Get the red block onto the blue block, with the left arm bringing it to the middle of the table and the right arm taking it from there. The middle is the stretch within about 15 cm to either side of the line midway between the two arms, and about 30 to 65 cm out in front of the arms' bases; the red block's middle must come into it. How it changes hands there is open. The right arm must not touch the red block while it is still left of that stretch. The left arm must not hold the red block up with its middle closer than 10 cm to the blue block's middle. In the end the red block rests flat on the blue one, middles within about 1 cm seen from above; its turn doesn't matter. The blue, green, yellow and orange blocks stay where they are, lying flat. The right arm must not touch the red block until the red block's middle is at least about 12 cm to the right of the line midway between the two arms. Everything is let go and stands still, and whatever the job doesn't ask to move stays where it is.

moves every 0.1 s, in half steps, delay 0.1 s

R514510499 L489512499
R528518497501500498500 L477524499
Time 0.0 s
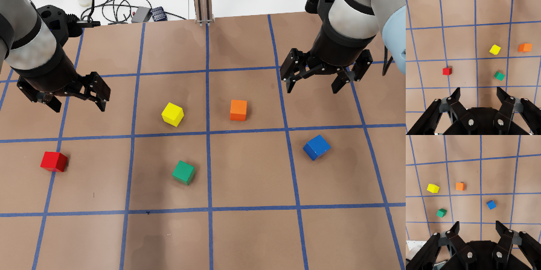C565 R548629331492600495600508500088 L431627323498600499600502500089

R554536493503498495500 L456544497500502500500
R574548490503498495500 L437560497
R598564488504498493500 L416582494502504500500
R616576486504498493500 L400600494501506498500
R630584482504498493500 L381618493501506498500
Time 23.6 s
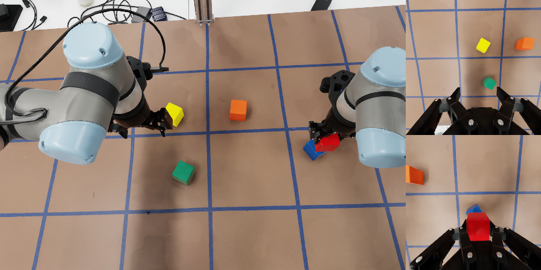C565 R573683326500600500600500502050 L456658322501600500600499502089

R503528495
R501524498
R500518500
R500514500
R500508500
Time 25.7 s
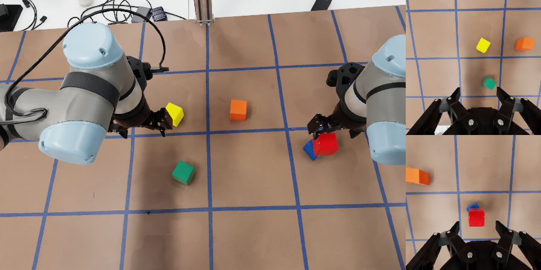C565 R574673325500600500600500502088 L456658322501600500600499502089

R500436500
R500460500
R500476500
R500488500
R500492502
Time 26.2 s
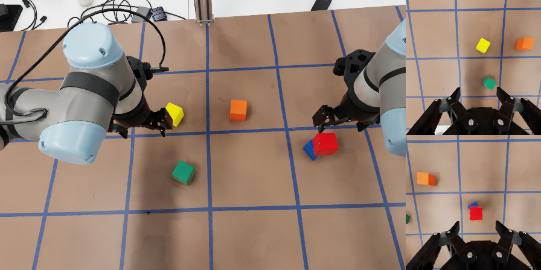C565 R574664325500600500600500502088 L456658322501600500600499502089

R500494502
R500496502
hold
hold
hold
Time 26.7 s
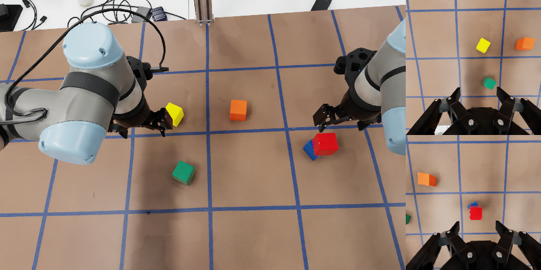C565 R574663325500600500600500502088 L456658322501600500600499502089

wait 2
R500512500
R500524500
R500544500
R500560498
R500578498
R500592498
R500596498
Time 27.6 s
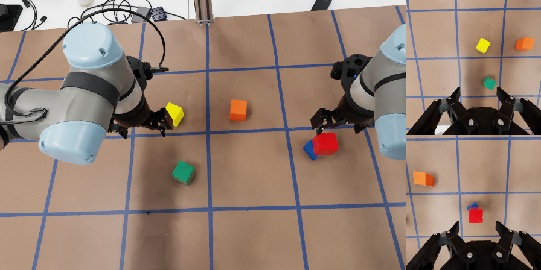C565 R574671325500600501600500502088 L456658322501600500600499502089

R500594498
R500584498
R500576498
R500562498
R500552498
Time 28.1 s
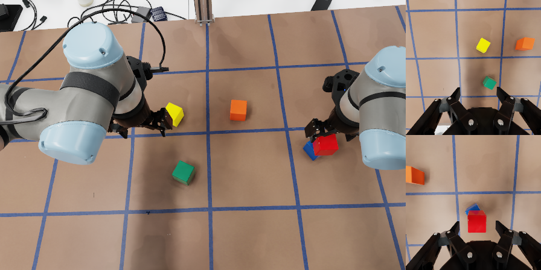C565 R574682325500600501600500502088 L456658322501600500600499502089

R499540496
R499532496
R499522496
R500516498
R500510498498500500460
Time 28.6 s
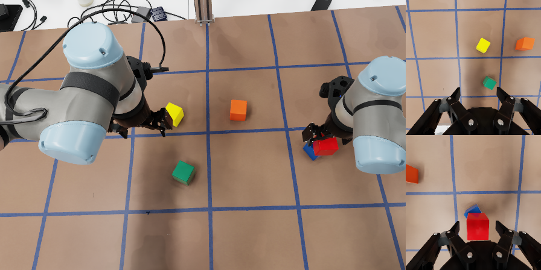C565 R574688325500600501600500502088 L456658322501600500600499502089

R500504498498500500460
R500502498498500500460
hold
R500502498500500500460
R500502498500500500460
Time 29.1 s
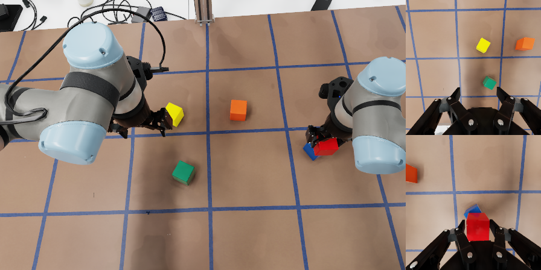C565 R574688325500600500600500502050 L456658322501600500600499502089

R500500498500500500460
R500496498500500500460
R500498498500500500460
hold
R500494498
R500490498
R499486502
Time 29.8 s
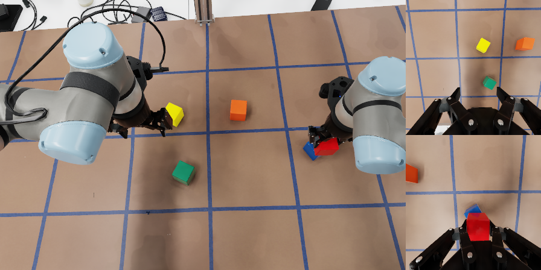C565 R574688325500600500600500502050 L456658322501600500600499502089

R496484507
R493486512
R490492517
R489500515
R491508513
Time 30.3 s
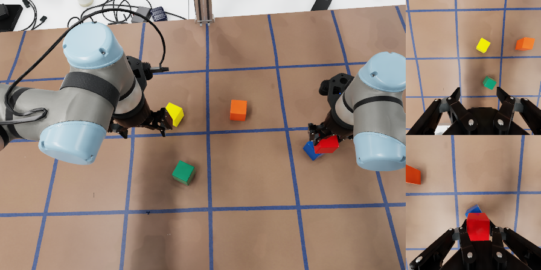C565 R573686326500600500600500502050 L456658322501600500600499502089

R494508508
R497508505
R499506502
R499506502
R500504502
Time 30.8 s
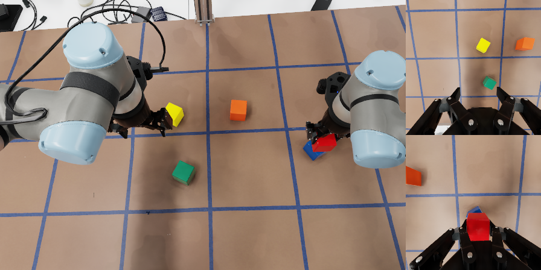C565 R572686327500600500600500502050 L456658322501600500600499502089

hold
hold
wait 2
R500500500500500500539
R500498500500500500539
R500494500500500500539
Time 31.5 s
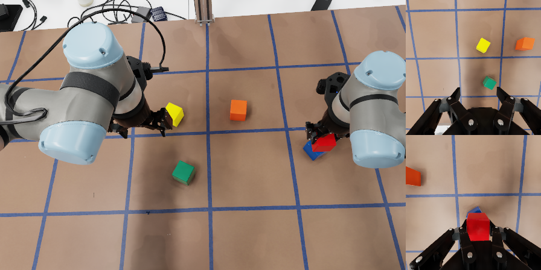C565 R572687327500600500600500502050 L456658322501600500600499502089

R500490500500500500539
R500470498500500500538
R500452498500500500522
R500422498500500500506
R500398500
